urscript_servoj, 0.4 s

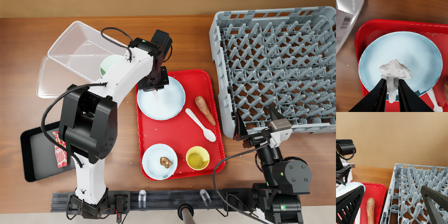R joints 0 0 2 -1 -10 -1, 240 -218 222, 98 18 1, 18 -98 2, 94. L joints -25 123 97 -60 -1 -35, 387 70 76, 5 -2 -100, 17 -98 3, 19. Camera 65 29 789, 30 -1 -95, -2 -100 0
servoj([0.0029, 0.0000, 0.0333, -0.0158, -0.1761, -0.0221]) # right
rq_move(0) # right
servoj([-0.4370, 2.1475, 1.6933, -1.0508, -0.0228, -0.6134]) # left
rq_move(204) # left

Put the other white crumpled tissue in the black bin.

servoj([-0.3706, 1.9129, 1.4634, -1.0551, -0.0235, -0.5002]) # left
rq_move(211) # left
